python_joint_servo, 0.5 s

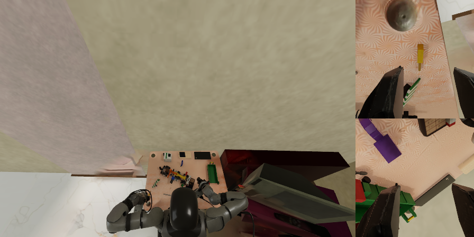R joints -56 -70 91 -47 -54 49 50, 251 -134 87, 58 8 -81, 50 74 44, 46. L joints -104 119 -133 -38 89 -37 -12, 143 249 56, 25 -6 -97, 27 96 1, 44. Camera -55 50 1145, 64 0 -77, 2 -100 2
right.servo_j([-0.976, -1.226, 1.596, -0.828, -0.938, 0.853, 0.873])
right.gripper.move(0.046)
left.servo_j([-1.813, 2.076, -2.313, -0.670, 1.546, -0.643, -0.214])
left.gripper.move(0.044)

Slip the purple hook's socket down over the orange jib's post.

right.servo_j([-0.944, -1.076, 1.824, -0.744, -1.492, 0.797, 1.227])
right.gripper.move(0.045)
left.servo_j([-1.812, 2.070, -2.303, -0.672, 1.543, -0.642, -0.203])
left.gripper.move(0.045)
